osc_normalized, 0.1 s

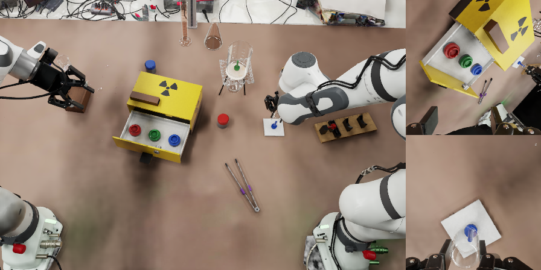R 424 -334 91, 0 0 -100, -50 -87 0, 35. L 371 341 272, -14 -75 -64, 54 -60 59, 65. Camera -198 -30 1184, 44 -1 -90, 2 -100 2

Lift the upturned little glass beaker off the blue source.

[0.020, -0.005, 0.003, 0.000, 0.000, 0.000, 0.99, 0.000, 0.000, 0.000, 0.000, 0.000, 0.000, -0.46]
